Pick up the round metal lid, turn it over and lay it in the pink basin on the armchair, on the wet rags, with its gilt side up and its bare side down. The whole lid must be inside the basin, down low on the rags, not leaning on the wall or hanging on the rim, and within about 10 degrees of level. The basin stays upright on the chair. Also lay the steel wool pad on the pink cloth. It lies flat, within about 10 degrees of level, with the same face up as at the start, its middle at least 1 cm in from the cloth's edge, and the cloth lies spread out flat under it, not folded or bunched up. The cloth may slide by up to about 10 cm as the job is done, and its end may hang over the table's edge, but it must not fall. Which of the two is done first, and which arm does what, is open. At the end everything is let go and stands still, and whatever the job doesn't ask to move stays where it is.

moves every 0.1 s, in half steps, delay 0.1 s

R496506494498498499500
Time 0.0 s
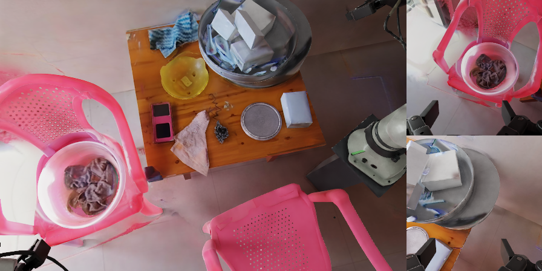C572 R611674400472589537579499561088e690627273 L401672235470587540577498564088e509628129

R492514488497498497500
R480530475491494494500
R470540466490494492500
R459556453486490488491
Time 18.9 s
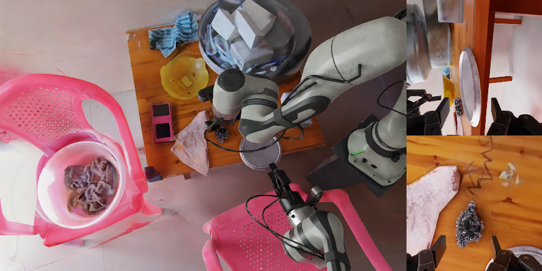C572 R518756337501600501591498540065e608614325 L561767303464530588510595472062e548673163

R496540498 L489502539
R496532498 L491492529500500500492
R496530500 L494484519500500500492
R496526500 L502470505500502500484
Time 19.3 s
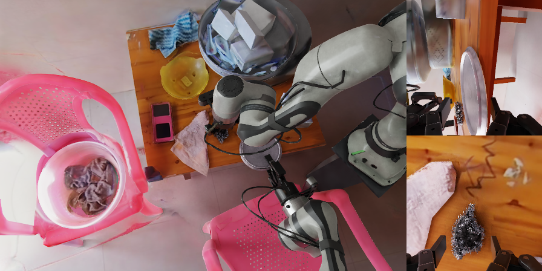C572 R518763337501600501591498540065e603618326 L558766310463529588510596473057e548676167

R496524500 L502464496500502500490
R498518499 L499468491500500500488
R498512499 L499478491
R498506499500500500460 L499492497498500499460
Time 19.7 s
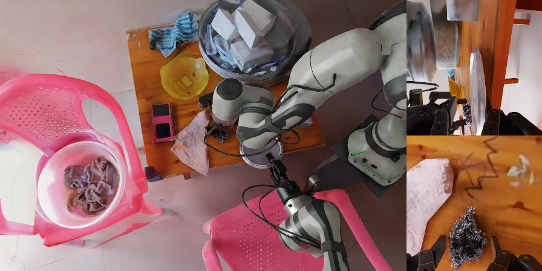C572 R518768337501600501591498540065e600620326 L559761310464529589510596473041e548673166

R498504499500500500460 L498496499498500499460
R498502499500500500460 L498498499500500500463
R498502499500500500460 L501496498500500500474
R498502499500500500460 L501496498500500500483
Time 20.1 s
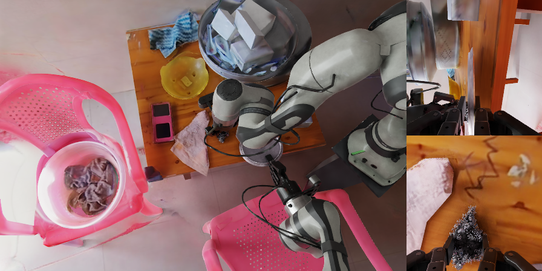C572 R518768337501600501591498540038e600620326 L559760310464529589510596473013e548672165

R498502499500500500465 L501498498500500500490
R497502501500500500464 L498498499500500500490
R497502501500500500464 L498498499500500500490
hold
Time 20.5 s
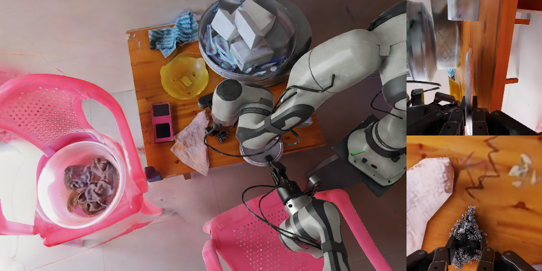C572 R517768337501600501591498540036e600620326 L559760310464529589510596473010e548672165

hold
hold
hold
R500490500 L499486502494500498490
R500478500 L498474504491500496490
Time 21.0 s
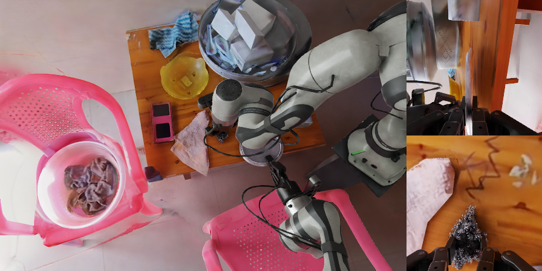C572 R517768337501600501591498540036e600620326 L559760310464529589510596472010e548670165

R502450501 L497446507483498493490
R504430500 L496430509477500493490
R506422500 L497440507479500494490
R506428500 L494460504487500495490
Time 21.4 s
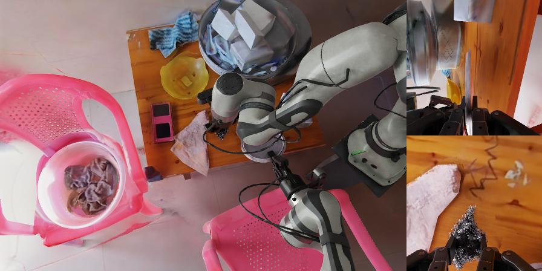C572 R517758337501600501591499540036e605616325 L558748311466542584515591461010e545657168

R504452502 L498492499
R504468502 L503504497
R504488502
R504494502
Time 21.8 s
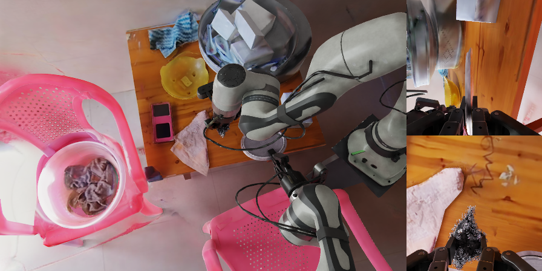C572 R517749336501600501591499541036e611612325 L558745311466546582516589457010e543650170

hold
hold
hold
hold
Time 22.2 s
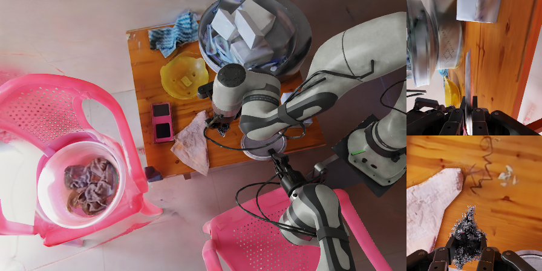C572 R517748337501600501591499541036e612612325 L558745312466545582516589458010e543650170

hold
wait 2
R494502498 L490494494500496496490
R489502495 L481488488497494492490
R473504491 L457472472494486483490
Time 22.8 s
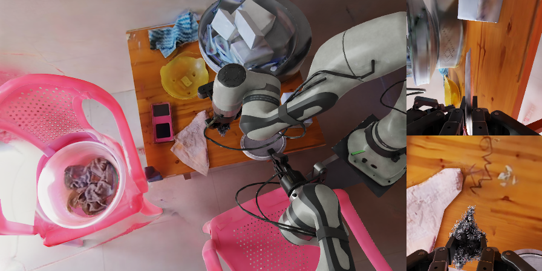C572 R517748336501600501591498540036e611612325 L557745311466546582519589458010e542649170

R462508487 L442460462493480474490
R447510481 L419448445490470466490
R438512477 L409444437490464461490
R434512477 L400438432489460459490
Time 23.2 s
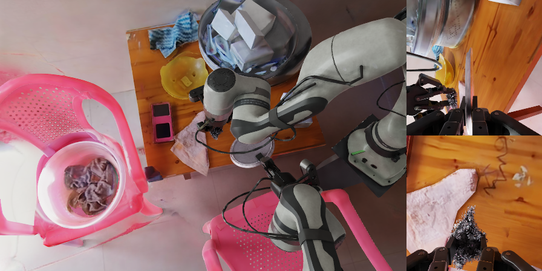C572 R509749333501600502591499541036e606615324 L544736304462557573545580461010e533634167

R435516478 L400436432491458459490
R445520480 L399438429492456462490
R452524480 L405440431493458463490
R473516491 L445464454496476479490
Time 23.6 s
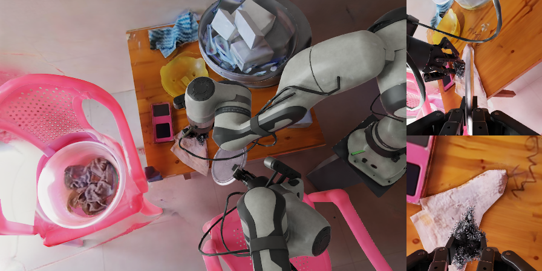C572 R497752329501600502591498541036e598622323 L523723291460572557577560478010e512615163

R477520493 L445466454496474479490
R488512497 L463478470497478486490
R480522492 L436460455492472477490
R478530491 L419454444494458467490
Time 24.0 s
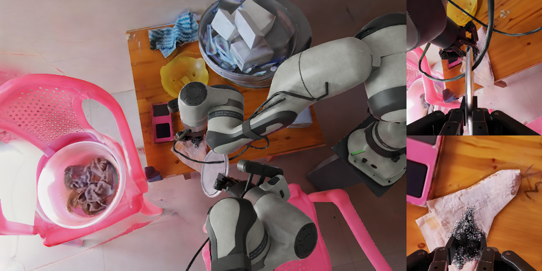C572 R493756328501600502591498541036e594626322 L512716284462579548588547493010e499610154

R474536489 L397436430493452463490
R479534494 L400442432496454466490
R484526496 L402450439496452468490
R491520496 L394462459498458462490
